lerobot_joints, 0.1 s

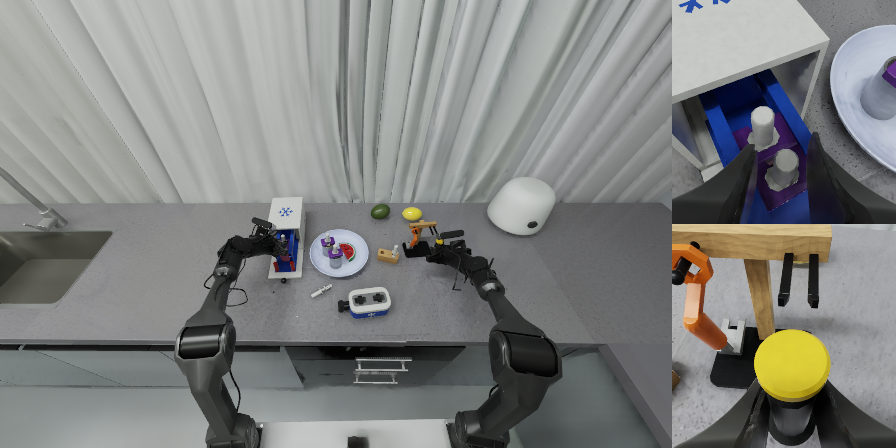R joints -10 99 -70 60 20 -68, 489 -312 93, 80 14 -59, 17 -99 0, 22. L joints 4 108 -93 -42 43 53, 514 229 115, 64 -37 -67, -49 -87 1, 28. Camera -64 31 822, 69 0 -73, -2 -100 -2
{"right_j1.pos": -10.1, "right_j2.pos": 99.2, "right_j3.pos": -69.8, "right_j4.pos": 59.9, "right_j5.pos": 19.9, "right_j6.pos": -67.7, "right_grip.pos": 22, "left_j1.pos": 4.3, "left_j2.pos": 107.7, "left_j3.pos": -92.9, "left_j4.pos": -41.7, "left_j5.pos": 42.5, "left_j6.pos": 53.0, "left_grip.pos": 29}

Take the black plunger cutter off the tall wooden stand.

{"right_j1.pos": -10.1, "right_j2.pos": 99.2, "right_j3.pos": -69.8, "right_j4.pos": 59.9, "right_j5.pos": 19.9, "right_j6.pos": -67.7, "right_grip.pos": 0, "left_j1.pos": 4.4, "left_j2.pos": 107.4, "left_j3.pos": -92.4, "left_j4.pos": -42.2, "left_j5.pos": 42.2, "left_j6.pos": 53.7, "left_grip.pos": 30}
